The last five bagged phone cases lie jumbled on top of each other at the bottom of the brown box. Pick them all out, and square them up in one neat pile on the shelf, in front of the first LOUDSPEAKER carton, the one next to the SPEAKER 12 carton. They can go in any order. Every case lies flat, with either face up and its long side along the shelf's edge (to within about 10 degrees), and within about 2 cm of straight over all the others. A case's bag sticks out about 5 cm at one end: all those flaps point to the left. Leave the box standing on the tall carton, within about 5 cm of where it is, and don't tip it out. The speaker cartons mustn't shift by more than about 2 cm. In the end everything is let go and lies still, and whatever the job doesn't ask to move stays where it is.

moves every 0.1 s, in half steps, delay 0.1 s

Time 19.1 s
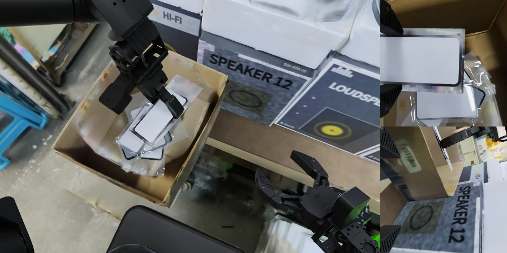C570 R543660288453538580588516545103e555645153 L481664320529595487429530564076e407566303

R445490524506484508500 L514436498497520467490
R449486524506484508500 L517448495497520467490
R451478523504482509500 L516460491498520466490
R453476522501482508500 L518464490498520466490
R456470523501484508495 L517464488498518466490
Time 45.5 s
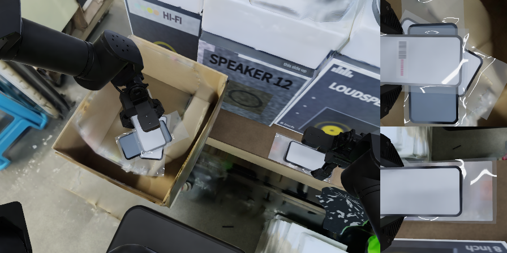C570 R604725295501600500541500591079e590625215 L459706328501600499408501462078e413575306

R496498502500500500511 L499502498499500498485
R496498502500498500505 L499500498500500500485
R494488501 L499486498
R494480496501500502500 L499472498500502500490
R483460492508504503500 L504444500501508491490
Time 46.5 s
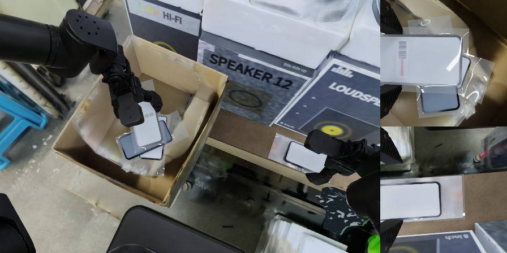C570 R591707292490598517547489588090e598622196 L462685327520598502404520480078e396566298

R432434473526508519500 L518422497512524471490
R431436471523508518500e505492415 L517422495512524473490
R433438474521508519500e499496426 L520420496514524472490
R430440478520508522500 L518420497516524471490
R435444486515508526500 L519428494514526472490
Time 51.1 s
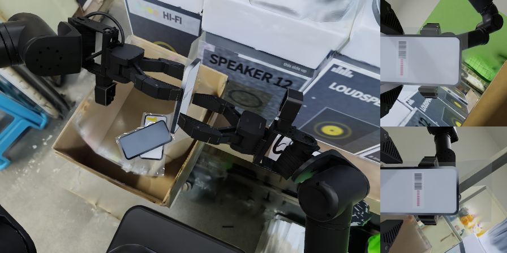C570 R490632309409500541533557575090e560650202 L497621313592500460533557575077e380578290

R494502502500500500472
R498500501498500501472
R498500501498500501477e521494498
R498500501500502500485e525492498
R500502500502500499485
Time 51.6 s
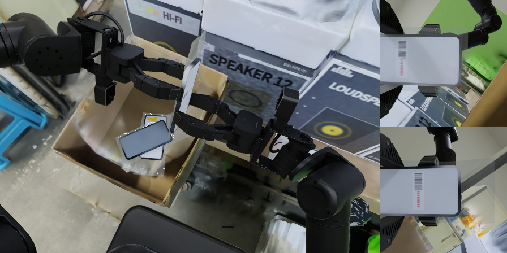C570 R489632309409500541533558574078e562649202 L497621313592500460533557575077e379578289

R500502500500500500484
L500498500500500500517
L500498500500500500517
Re523492499 L498498501500500500515
Re525490498 L499500503500500500508
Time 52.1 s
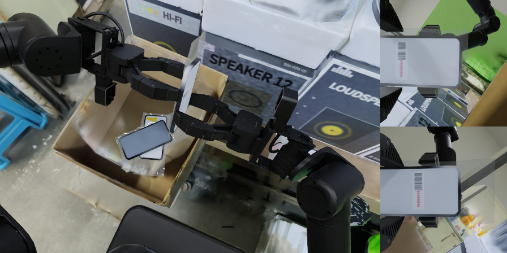C570 R489632309409499541533558574078e564648202 L497621313591500460533557575092e379578289

R515508494500500496490 L492504506502500504500
R527508491501500493490 L484508509502500506500
R546522485503500486490 L475516513505498511500
R557532480503500481490 L472526512505498517500
R558532482503500481490 L476524510505498517500
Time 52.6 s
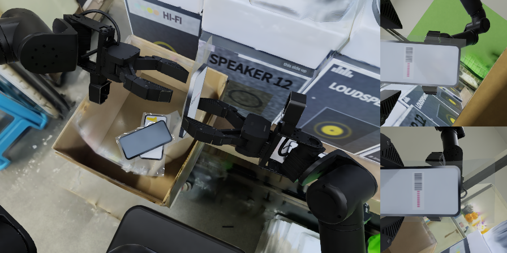C570 R497637306409508541538554575078e572645199 L493624314591508459529558576094e378578288

R555534481503498481490 L480526509506498519500
R557538480504498479490 L479530507507496521500
R559540481503498477490 L480528504507498521500
R538524486502500484490 L486520502504500514500
R538524486501498482490 L488520503504498515500
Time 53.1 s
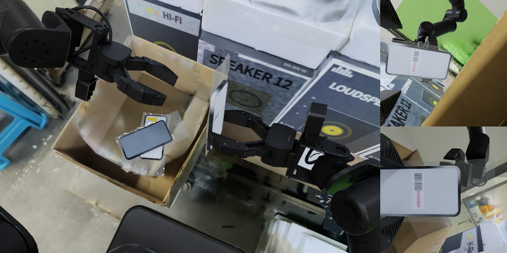C570 R510646302411523540546545577078e582640193 L489631314588524460519559579094e377576287

R549534481501496478490 L484528503508498523500
R559540481502496475490e535472481 L484526503508498525500
R557538480501496476490e532472484 L484526503508498525500
R557538480500496474490 L483528501508498525500
R553536482500496474490 L483526501508498523500
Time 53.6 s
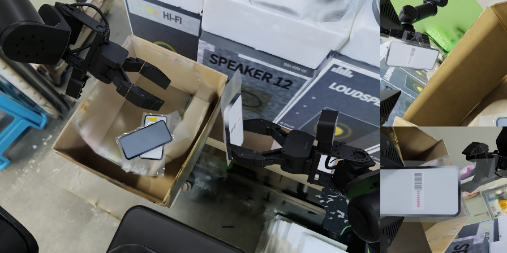C570 R524657298417542537552533578078e589633190 L485638315582546464505556583094e377573287

R550534481500494474490 L483526501508500523500
R554536479500492474490 L482528503507498525500
R552534480498492475490 L484526503508498525500
R552536480498494475490 L483526501508498523500
R554538479498492475490 L483528501508498525500
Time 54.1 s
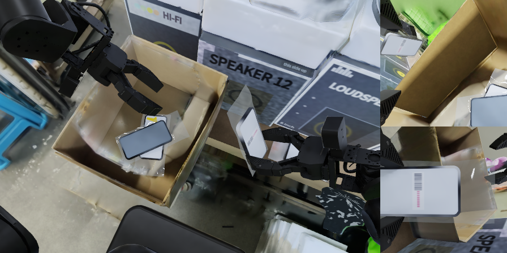C570 R538666293428561533555521581078e597626188 L480645315570564469492550586094e380568288

R550536479499492477490 L483526501508498523500
R552536480498492475490 L483524501508498523500
R556540478495490474490 L481528502508496525500
R552536480497492477490 L483526501508498523500
R552536480497492477490 L483530501508498523500
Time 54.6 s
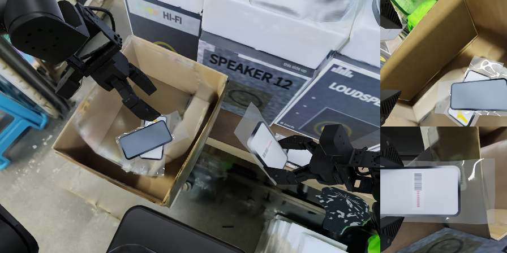C570 R552676289442577527553511584078e601619187 L476652315555580476480541589094e386563291

R555540476496490476490 L481534502508496525500
R552536480494490476490 L481534497507496525500
R553538482494490476490e505492502 L484542498508498525500
R557542486494492476490e502496506 L483550501508498525500
R551544487493492479490 L483554496506496524500
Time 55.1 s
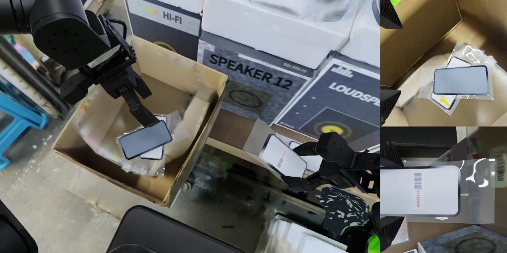C570 R567686285460589519548503588078e603616188 L472661315537591484470528591094e395558295

R549544492492492482490 L484556498508496523500
R552544500492494482490 L485560500509496522500
R554548503491496480490 L484562498508496523500
R531530502495496487490 L488540498504498515500
R531530502495496489490 L490540502504498514500
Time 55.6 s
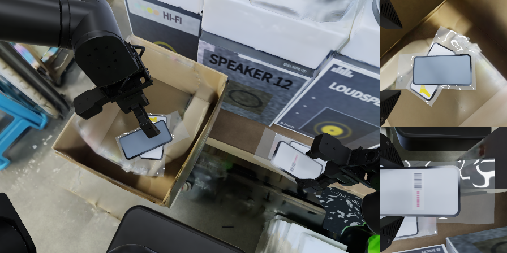C570 R579696285475596512545501589078e602617192 L469674314520598491464516592094e407558301

R547540504493494483490 L489550505508496518500
R554550503490496482490 L485560500509496522500
R534534503493496490490 L488542498506496515500
R531530502493496490490 L489538500502498510500
R536530502495496487490 L491538504504498509500
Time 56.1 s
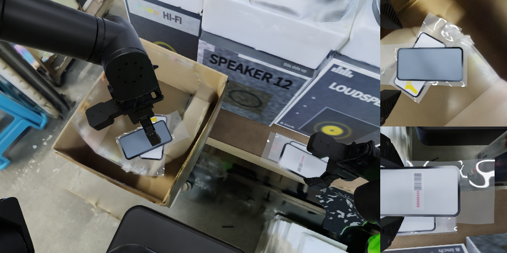C570 R590705287488599506543500590078e600619198 L467685314507600496460506592094e417561304

R531530502493498490490 L493538503504498509500
R526524500495498493490 L494532501503498507500
R520518500498496494490 L494526502502498506500
R517516499498498494490 L494520502
R514514498497498497490 L495516504502498504500
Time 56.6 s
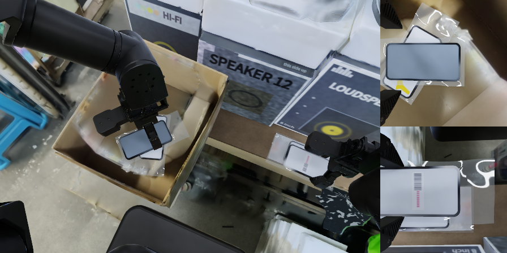C570 R597711288496600502541499591078e599620202 L466692314502600498459502591094e422565306

R512512497497498497490 L496514506
R512510497 L497512503
R507508497499498498490 L495510504
R510508498 L495510504
R510510498499498498490 L498512505
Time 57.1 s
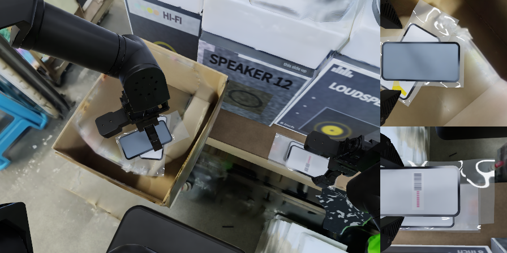C570 R599713288499600501541500591078e598620204 L466695314501600499459501591094e423567307

R508508499 L498510505
R504506498 L496506506
R503502497 L496502506
R503502497 L498502505
R503502497 L498502505
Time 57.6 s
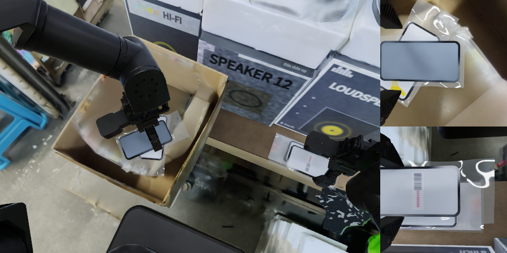C570 R600713288500600501541500591078e598620205 L466696314501600499459501591094e424568307

R503502497 L498502505
R505500496
hold
hold
hold
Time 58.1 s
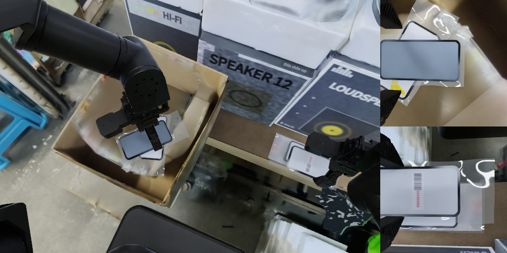C570 R600713288500600501540500592078e597620205 L466696314500600499459501591094e424569307

hold
R503506507 L500508500
R506514515499500498490 L500518500
R508526529 L499534498
R511532541 L499546498
R510532535 L498544494
R506530524 L498536496
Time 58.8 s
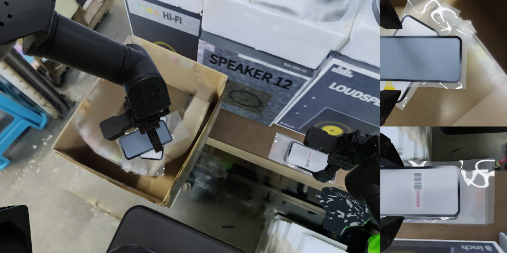C570 R603720294500600500540499592078e594622211 L466704315500600500459501591094e426573308

R502522510 L501522497
R499514503 L499514498
R499506503 L502506499500498500468
R496504502 L501502497500498500468
R496502502499500498514 L502500499500500500473
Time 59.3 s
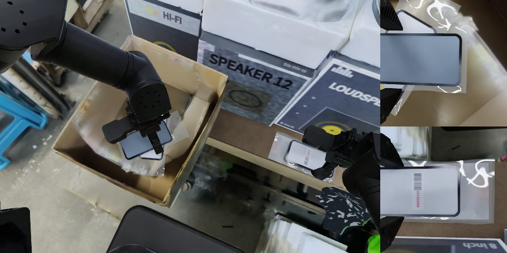C570 R604723296500600500540500591078e592623215 L466707315500600500458500591078e427576308

R496500502499500498512 L501502497500500500485
R494498502500498500510 L501502497500500500485
L501500497500500500485
R495486498499500503500 L501486497
R491472495 L501470497499500498490
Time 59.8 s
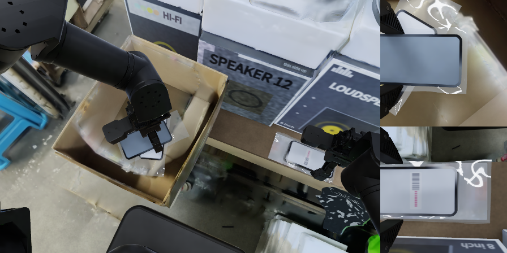C570 R602722295500600500540500592089e593623213 L466707314500600500458500591078e425574308

R475444493506504508500 L507434501496504491490
R456426488510504518500 L512408503493506483490
R436420482511506526500 L521388508492508475490
R424420480512506528500 L523382508489510470490
R418420481513506529500 L525380509490510467490
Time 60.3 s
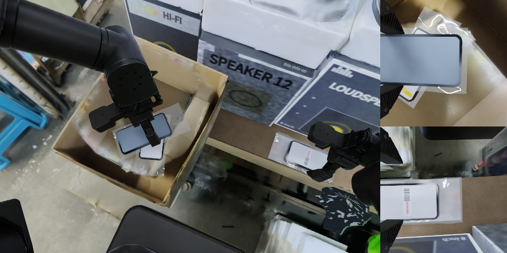C570 R589705293483598507544501590089e598620203 L468685314516598491465514592078e412565303

R418420481512506532500 L525380509492510466490
R420422486512508532500e506504452 L525386507491510465490
R421424493512508532500e500510459 L525390507491510465490
R426438501510506528500 L525420507494508470490
R443450509508506525500 L527446506495506474490
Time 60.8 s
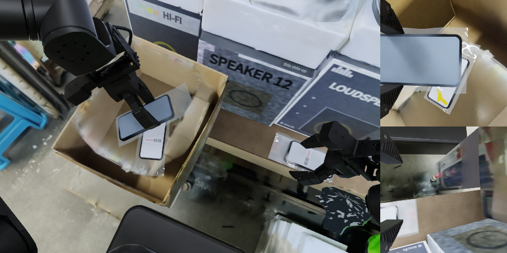C570 R568685291457588518549506587089e600620193 L474659316542588480480530593078e393561295

R445456513508506525500 L523460499493506475490
R444458517508506525500 L524466501495506474490
R442458518508504525500 L525472502496506476490
R444458517508504525500 L524476501496506476490
R444458517507504525500 L524478501496504476490
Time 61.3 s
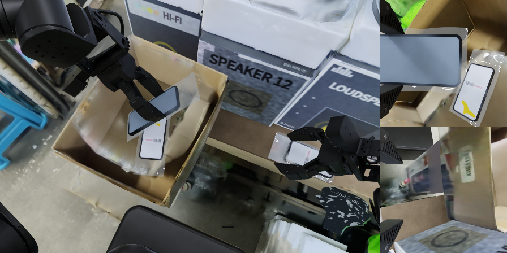C570 R554674295439575527550511586089e598624191 L480652316560576473493538592078e385565291

R442458518507504525500 L524478501493504475490
R443458520506504524500 L522476501493504475490
R444458517507504525500 L521478504496504476490
R442458518507504525500e467538503 L523478503496504476490
R444460517507504525500e463538505 L523478503496504476490
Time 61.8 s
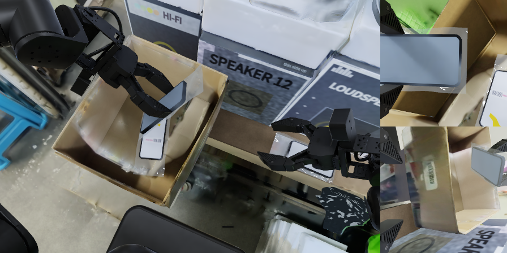C570 R539663299425558533550517585089e592630192 L487646316574559467507542590078e381571290

R440456517507504527500 L521476504496504476490
R444456517507504525500 L520472502495502474490
R444458517505502526500 L519472503495502474490
R433448522506502530500 L520458502496502469490
R420440526507504536500 L523442503496502465490
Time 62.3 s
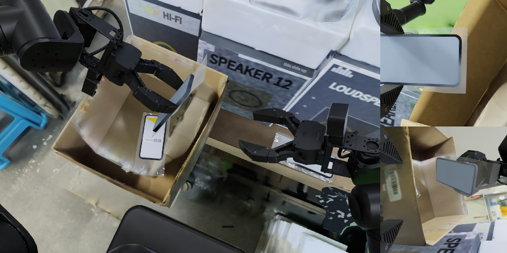C570 R524651304414536537547525585089e582639195 L493638316584538462520542588078e379575289

R411434527507502536500 L521434504495502463490
R410432528506502534500 L521434504497502462490
R413434526507502532500 L519438503497502462490
R417436525507500532500 L516442502496500465490
R438454518503500523500 L512460503497500477490
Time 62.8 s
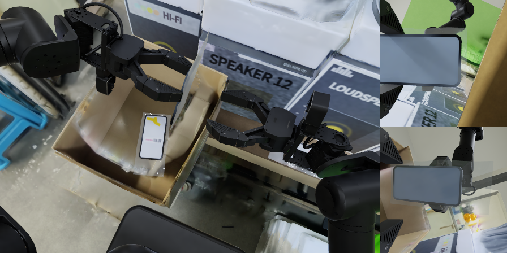C570 R502634311409506540540532586089e569647200 L498621316591506460536535586078e379579289

R459472511502500514500 L507472501498500486490
R482488503501500506500 L503484503499500492490
R492498501 L501494502
hold
hold
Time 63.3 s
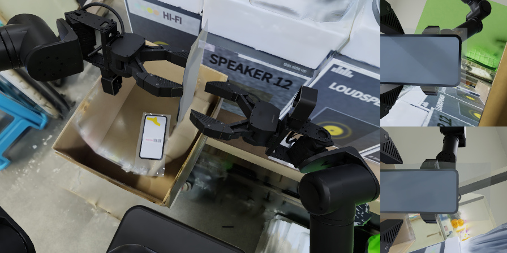C570 R497630313408500540538534586089e563649203 L499618316591500460538534586078e379580289

hold
hold
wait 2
R493502503
R487502505
R477500508
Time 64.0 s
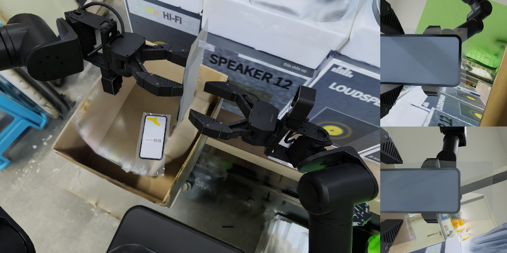C570 R496631313408500540538535586089e562649203 L499618316591500460538534586078e379580289

R472498512e505494513
R477498508e513492510
R488502503500498500500
R496502502500500500472
R498500501500500500472
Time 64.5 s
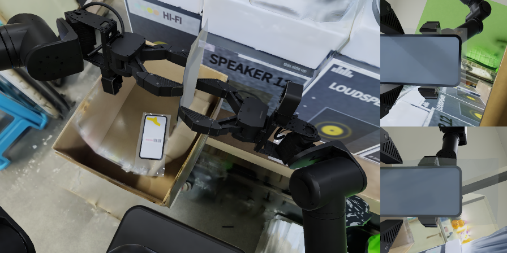C570 R491631315408500540538535586085e563648205 L499618316591500460538534586078e379580289

R498498501500500500478e518492501
R498498501500500500484e522490501
R499500498500498500484
R499500498500498500484 L501502497
L501502497500500500517
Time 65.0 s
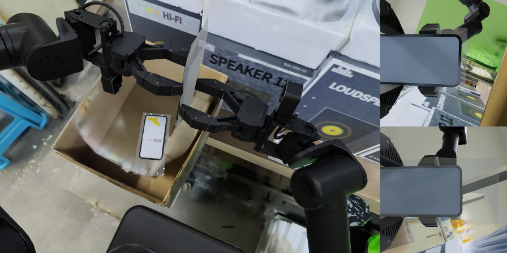C570 R491630315408500540538535586079e565647205 L499618317592500460538534586078e379580289

L499502498500500500517
L499502498500500500514
R505502502e519492498 L498502501500500500507
R513504499e525490493 L489506505500500504500
R519510494500502496490 L482508508499498507500
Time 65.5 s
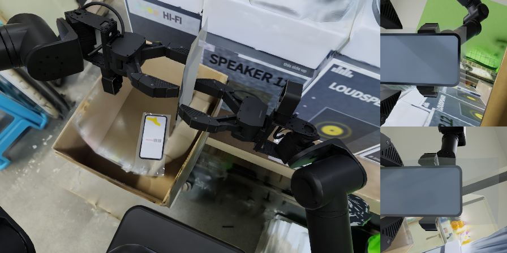C570 R492630315408500539537535586079e568646205 L499618316591501459538535586094e378580288

R534518488499502492490 L473518514496494517500
R549526481497500488490 L468530512495492524500
R559534479497500482490 L473532507496490526500
R561538480496500480490 L478532505495488528500
R549532483497500484490 L484524503496492521500
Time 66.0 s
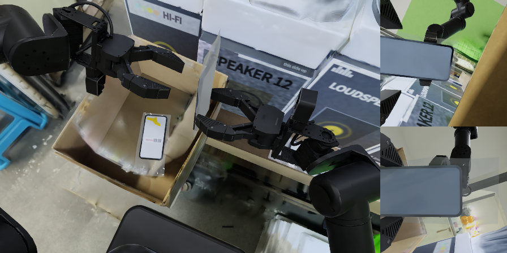C570 R503638310409512539541533585079e576643200 L492627318592519466523545586094e375580285

R548532486497500484490 L485520504496492521500
R550536481497498482490 L482530503494488527500
R548532484497500484490 L486518502495490519500
R548532484497500482490 L487518501493490520500
R552538480496498480490 L485524504493486525500
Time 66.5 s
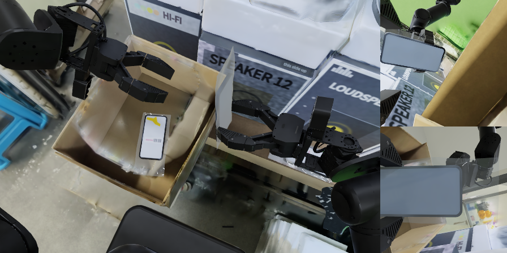C570 R515647306412527538545528584079e584638196 L487634319589536473504553585094e373578283

R546532485497498482490e521484487 L488516503495490519500
R546532485496498480490e519484488 L490516502495490519500
R550534481497498477490 L486524504493486525500
R544528486498500481490 L489516500495488519500
R541530485497498482490 L488516503495488519500
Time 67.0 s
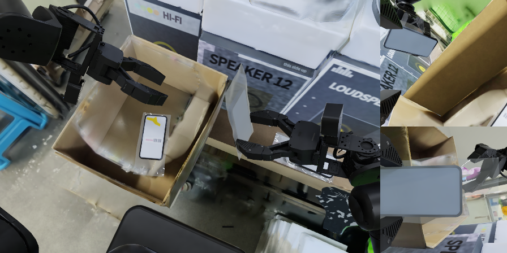C570 R528656302418544536549522584078e590632193 L484640320583552480484556581094e374576284

R548536480495496478490 L486524502494484522500
R543530484496498480490 L487518505497486519500
R543532484496498480490 L486520502497486519500
R549536481495496478490 L484526503496482521500
R541530485495498483490 L487522501496486517500
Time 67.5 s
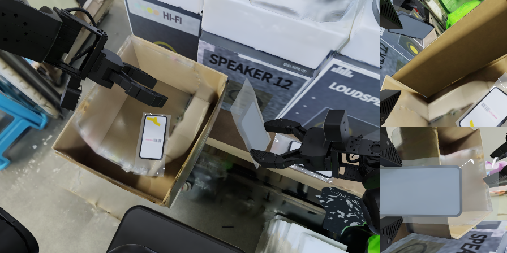C570 R539665298427560532551517585078e595627191 L480646321574567490461554574094e376573285

R543530484494498481490 L487520501496484517500
R550538481494496476490 L484526503496478521500
R541530485497496482490 L487522499496484517500
R540530483495496483490 L489522500498484516500
R552538480492496477490 L485526504500478520500
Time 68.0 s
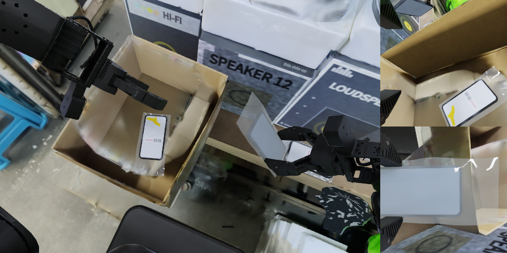C570 R550673294438573527551512585078e599622190 L477652322563578499441548565094e377572286

R544530486495496483490 L487520499500484515500
R543532484495496483490 L488526498497484514500
R552538480494496476490 L487534501495480519500
R542530482495496483490 L490532496494484516500
R541532485493496483490 L491538495492486517500
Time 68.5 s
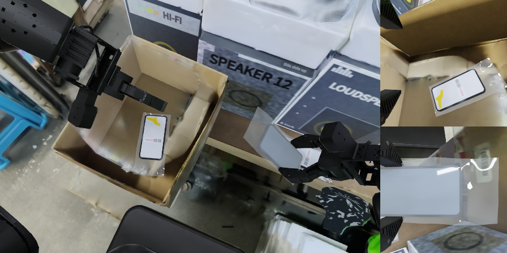C570 R562682290451585521550507587078e602618190 L473659322550586507425539553094e380571288

R553540486492496477490 L488552498490482522500
R543532488494496481490 L489546500491486519500
R542534491493496483490 L487546499490486517500
R554542494491494480490e495506513 L487552501490482522500
R544536496493496483490 L489546500491484519500
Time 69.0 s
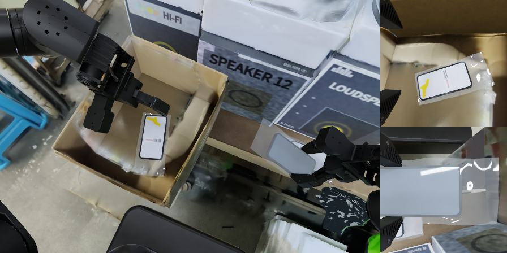C570 R576691287468594514547503588078e602617192 L471671321533594505412529537094e388569294

R537536500496496485490 L489546500493484518500
R548542501494494481490 L486552504492482521500
R541538500493496483490 L488546498493486518500
R544538501493496483490 L488546503495484519500
R548540501492494482490 L489550500494482522500
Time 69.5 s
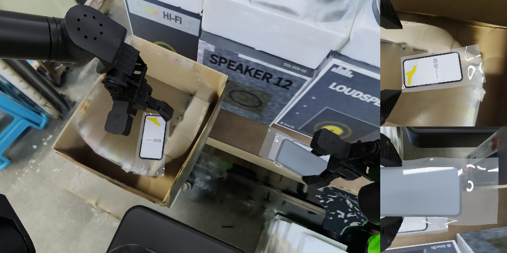C570 R587701287483598508544500590078e601618197 L469682322516599503404515523094e399569301

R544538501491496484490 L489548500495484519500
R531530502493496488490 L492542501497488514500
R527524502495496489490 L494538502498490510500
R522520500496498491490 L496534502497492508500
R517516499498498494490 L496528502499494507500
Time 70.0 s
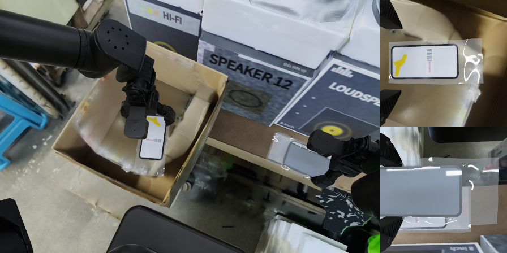C570 R596708288495600502542500591078e599619202 L467692321504600500401504512094e407573305

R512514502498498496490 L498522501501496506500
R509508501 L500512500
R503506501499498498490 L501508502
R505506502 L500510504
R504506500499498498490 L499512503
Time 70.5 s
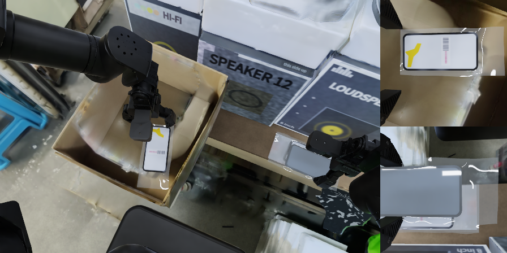C570 R598710288498600501541500591078e599620203 L466696321501600500401501511094e410575306

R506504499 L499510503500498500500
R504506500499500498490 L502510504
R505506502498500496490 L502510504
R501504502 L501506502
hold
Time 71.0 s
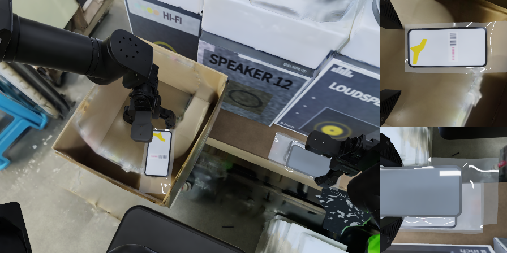C570 R600711288501600500541500591079e598620204 L466698321501600500400501510094e411576306

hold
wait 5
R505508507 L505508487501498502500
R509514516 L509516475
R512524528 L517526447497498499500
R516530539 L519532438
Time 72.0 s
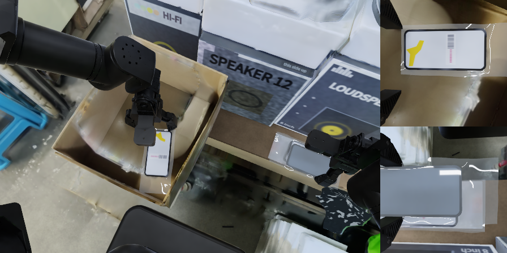C570 R601714291500600500540500592079e596621207 L468701318500600501400500507094e412578306

R514522527 L514522451
R508518518 L511522460498500501500
R506524515 L513528464
R504522509 L507528466
R502516504 L502520484
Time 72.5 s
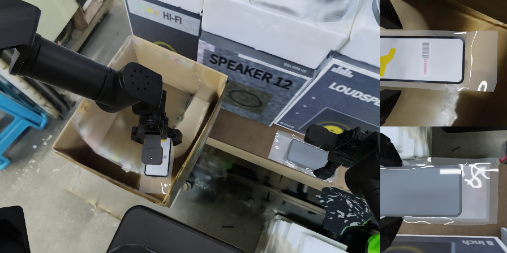C570 R604720295500600500540500591079e593622213 L471708308500600500400500507094e414582307

R501508502 L501510497500498500468
R498504501 L500504500500498500468
R498500501500500500514 L499500498500500500473
R498500501500500500512 L499500498500500500488
R498498501500500500510 L499500498500500500489
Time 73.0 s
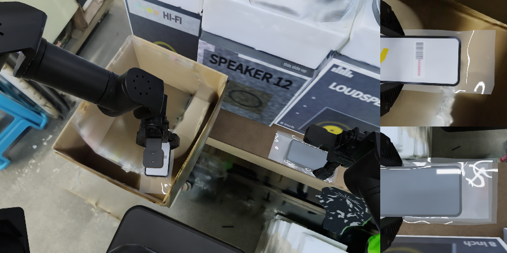C570 R604721295500600500541500591086e592623214 L471709308500600501400500506074e415583307

L499500498500500500489
R495486498 L499488498499500498489
R494474496499498503500 L499474498
R476450491504496509500 L503448503497498493490
R460432487509494516500 L508428503493496488490
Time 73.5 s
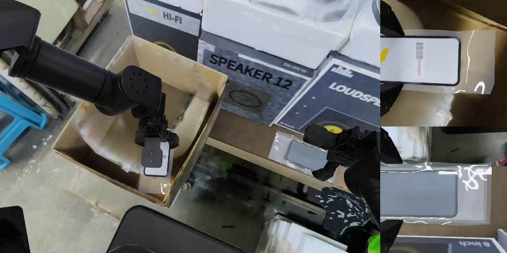C570 R601716295497600501539500592090e595621210 L471705307503600499400503506074e410581306

R438424483512490523500 L513416510491490480490
R425424478514488527500 L517412510488488472490
R421424477514488529500 L517412510487488469490
R421426477516488528500 L518414512485486470490
R421426484518488527500 L515414515485486470490
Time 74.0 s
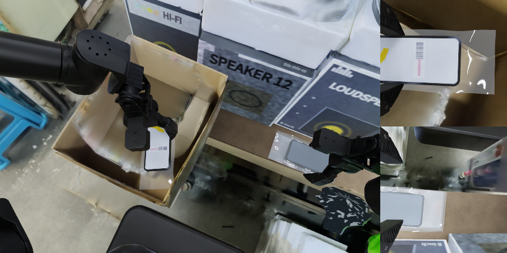C570 R581696291473595512530497595090e601617197 L474684308526596488403525494074e394576299

R422426485516488528500e507494451 L514414518485486470490
R423428498518488527500e502502464 L515414515483486470490
R423430507519488529500 L516416517484488472490
R426430514521488528500 L517426519484488472490
R429430522523490527500 L519434518481488471490
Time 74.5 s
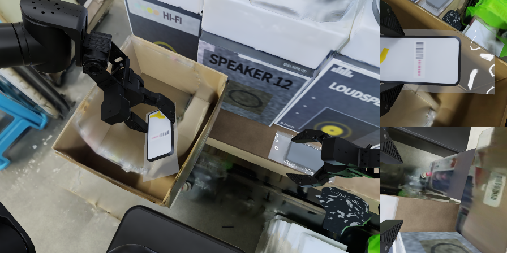C570 R560678291447582523521487597090e603616189 L479662310551583477415547478074e384578293

R437440520519492524500 L520458516483490475490
R444448517516492522500 L522480515485492480490
R448454516515492520500 L522490510485494485490
R448454516517494519500 L522492510485494485490
R448454516517494519500 L523494512486492482490
